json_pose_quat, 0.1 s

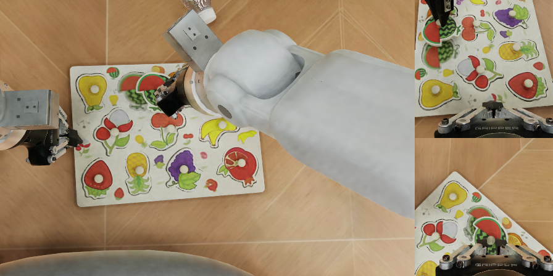R 497 -89 49, 20 22 -95, 70 -71 -2, 12. L 422 35 18, -1 -43 -91, -100 2 0, 0. Camera 300 -4 846, 15 -19 -97, -3 -98 18
{"right": {"position": [0.497, -0.089, 0.049], "rotation": [0.064, -0.915, -0.373, -0.137], "gripper": 0.012}, "left": {"position": [0.422, 0.035, 0.018], "rotation": [0.156, 0.682, -0.698, 0.152], "gripper": 0.000}}

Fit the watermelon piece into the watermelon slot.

{"right": {"position": [0.508, -0.063, 0.036], "rotation": [0.066, -0.906, -0.394, -0.140], "gripper": 0.007}, "left": {"position": [0.420, 0.037, 0.015], "rotation": [0.155, 0.684, -0.697, 0.150]}}
